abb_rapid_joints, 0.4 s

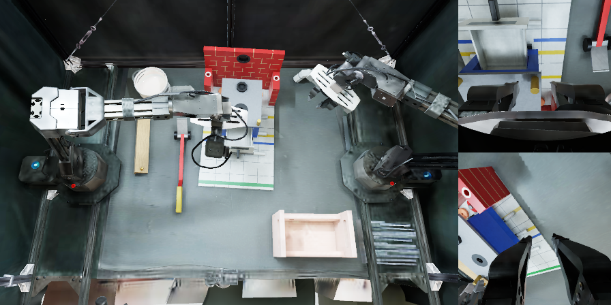R joints -41 -25 34 1 66 88, 171 -249 184, 16 20 -97, -60 -76 -25, 25. L joints 8 16 -7 15 77 100, 127 28 154, 26 -3 -97, 9 100 -1, 40. Camera -256 16 965, 33 -1 -95, -1 -100 1
T_ROB_R: MoveAbsJ [-41.0,-25.5,34.2,1.4,65.8,88.0], vmax, fine, tool0;
T_ROB_R: g_MoveTo 24.6;
T_ROB_L: MoveAbsJ [8.5,16.1,-6.7,15.1,76.8,99.6], vmax, fine, tool0;
T_ROB_L: g_MoveTo 39.9;

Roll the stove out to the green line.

T_ROB_R: g_MoveTo 25.7;
T_ROB_L: MoveAbsJ [8.7,17.7,-7.1,14.8,77.0,99.9], vmax, fine, tool0;
T_ROB_L: g_MoveTo 39.6;
